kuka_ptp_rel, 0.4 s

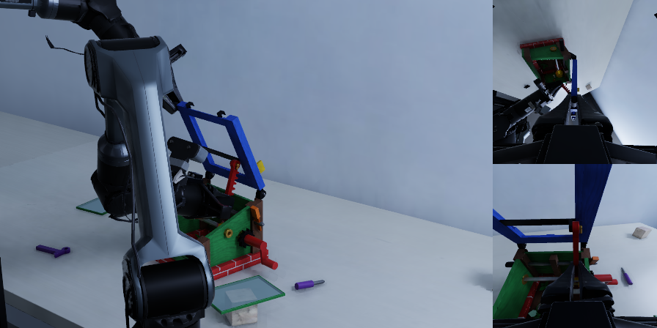R joints 63 117 -48 82 -64 -29, 349 -82 114, 93 -16 -32, -17 -99 0, 8. L joints -18 101 -86 -39 58 -75, 375 60 257, 25 -62 -75, 90 -14 42, 12. Camera -577 -894 577, 73 61 -31, 64 -77 0

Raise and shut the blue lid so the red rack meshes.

R: PTP_REL {A1 1.63, A2 -1.80, A3 1.11, A4 1.66, A5 0.31, A6 -1.36}
R: GRIP(21.6)
L: PTP_REL {A1 0.00, A2 0.00, A3 0.00, A4 0.01, A5 0.00, A6 -0.06}
L: GRIP(0.0)
